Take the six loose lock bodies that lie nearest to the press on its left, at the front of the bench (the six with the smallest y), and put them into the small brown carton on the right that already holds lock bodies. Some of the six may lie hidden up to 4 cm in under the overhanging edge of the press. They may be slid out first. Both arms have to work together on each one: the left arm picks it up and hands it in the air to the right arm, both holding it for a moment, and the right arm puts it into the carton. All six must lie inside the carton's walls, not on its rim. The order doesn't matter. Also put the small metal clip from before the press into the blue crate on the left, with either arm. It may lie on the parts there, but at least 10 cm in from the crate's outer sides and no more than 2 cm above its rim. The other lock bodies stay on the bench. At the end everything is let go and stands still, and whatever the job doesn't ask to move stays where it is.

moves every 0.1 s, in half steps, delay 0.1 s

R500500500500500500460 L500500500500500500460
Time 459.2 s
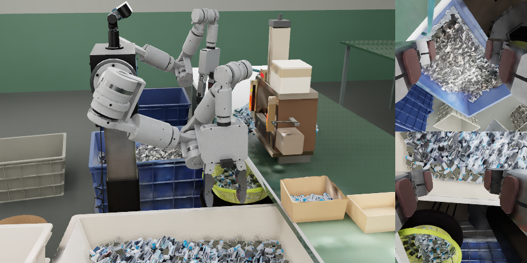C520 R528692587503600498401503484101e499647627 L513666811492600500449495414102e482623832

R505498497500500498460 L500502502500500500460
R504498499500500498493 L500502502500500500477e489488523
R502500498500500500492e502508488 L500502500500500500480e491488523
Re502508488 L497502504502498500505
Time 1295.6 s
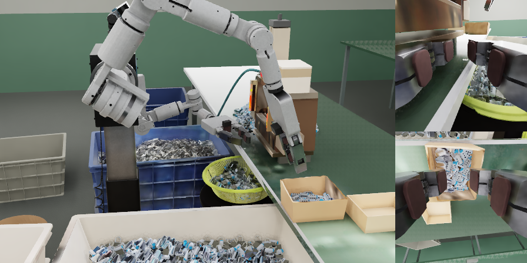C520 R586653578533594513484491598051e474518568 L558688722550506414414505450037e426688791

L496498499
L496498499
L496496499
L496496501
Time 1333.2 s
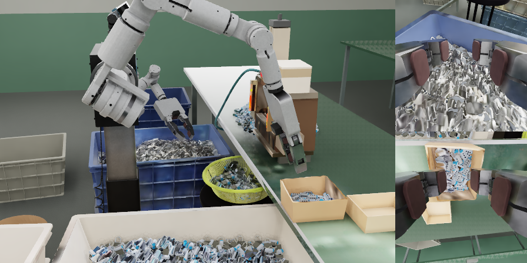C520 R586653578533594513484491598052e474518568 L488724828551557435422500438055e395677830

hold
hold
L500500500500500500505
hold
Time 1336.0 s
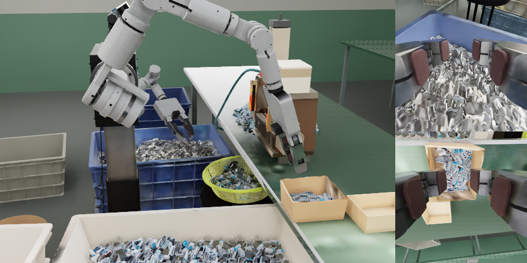C520 R586653578533594513484491598051e474518568 L488724828551557435422500438054e395677830

hold
hold
L500498500500500500507
hold
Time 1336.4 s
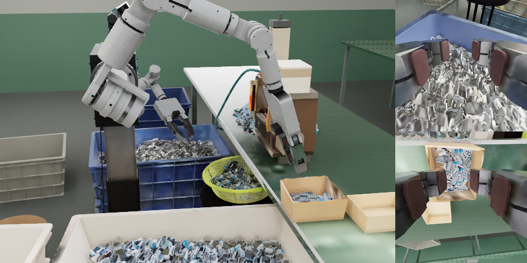C520 R586653578533594513484491598052e474518568 L488724828551557435422500438054e395677830

hold
hold
L500500500500500500505
L500500500500500500505
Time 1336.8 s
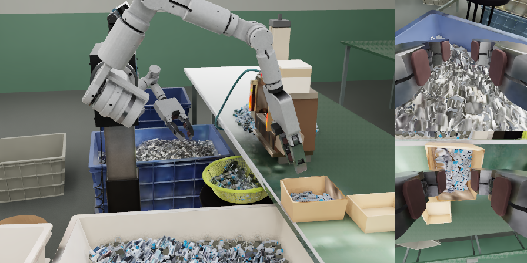C520 R586653578533594513484491598053e474518568 L488724828551557435422500438053e395677830

hold
hold
hold
L500500500500500500507
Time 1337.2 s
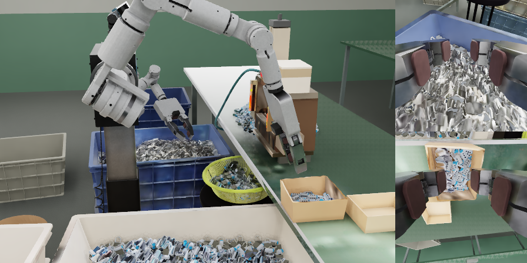C520 R586653578533594513484491598052e474518568 L488724828551557435422500438051e395677830

hold
hold
hold
hold
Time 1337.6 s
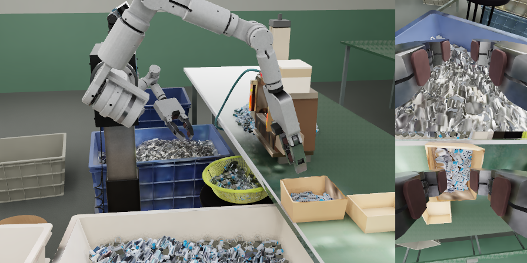C520 R586653578533594513484491598051e474518568 L488724828551557435422500438050e395677830

hold
hold
hold
hold
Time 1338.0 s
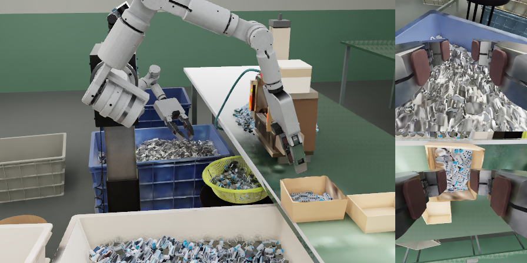C520 R586653578533594513484491598052e474518568 L488724828551557435422500438051e395677830

hold
L500500500500500500505
hold
hold
